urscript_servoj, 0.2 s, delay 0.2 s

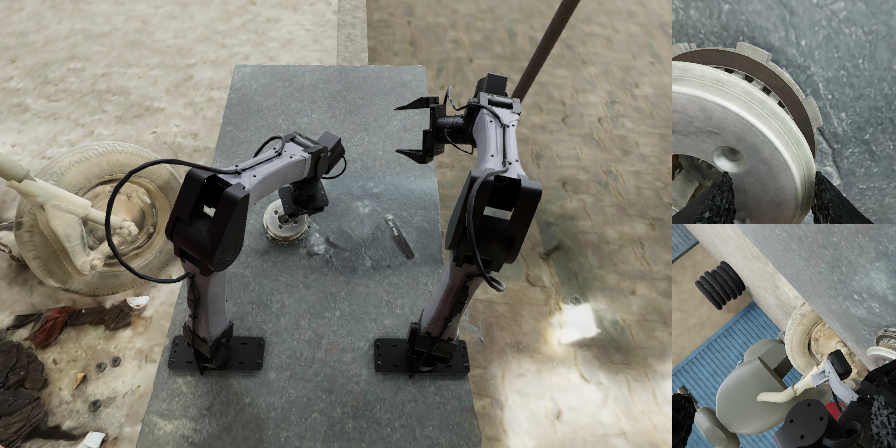R joints -14 111 97 -56 -64 59, 444 -175 216, 37 83 -41, -69 -5 -72, 88. L joints -32 113 85 -64 -10 -52, 323 54 52, 7 17 -98, 34 -93 -14, 38. Camera -129 -41 842, 47 1 -88, 1 -100 0
servoj([-0.2520, 1.9441, 1.6960, -0.9843, -1.1172, 1.0259]) # right
rq_move(17) # right
servoj([-0.5593, 1.9768, 1.4907, -1.1144, -0.1829, -0.9106]) # left
rq_move(152) # left

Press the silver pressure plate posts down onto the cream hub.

rq_move(16) # right
servoj([-0.5315, 2.0233, 1.5602, -1.2053, -0.1151, -0.8790]) # left
rq_move(190) # left
